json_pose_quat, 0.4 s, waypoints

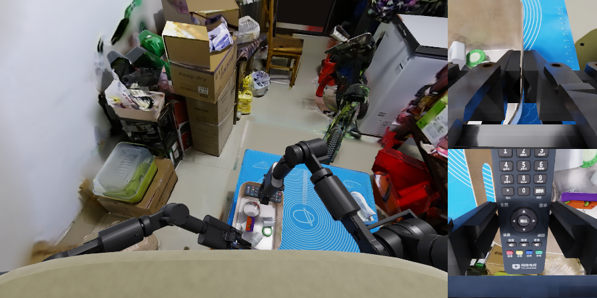R 548 -161 169, 18 10 -98, -96 23 -15, 47. L 354 -84 113, -11 -76 -64, -97 22 -10, 3. Base. Camera 121 0 969, 64 0 -77, 0 -100 0
{"right": {"position": [0.548, -0.161, 0.169], "rotation": [0.100, -0.622, 0.777, -0.016], "gripper": 0.047}, "left": {"position": [0.354, -0.084, 0.113], "rotation": [0.302, 0.545, -0.722, 0.300], "gripper": 0.003}, "base": [0.000, 0.000, 0.000]}

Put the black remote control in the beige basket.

{"right": {"position": [0.548, -0.163, 0.107], "rotation": [0.100, -0.620, 0.778, -0.018], "gripper": 0.040}, "left": {"rotation": [0.302, 0.545, -0.722, 0.301], "gripper": 0.000}}
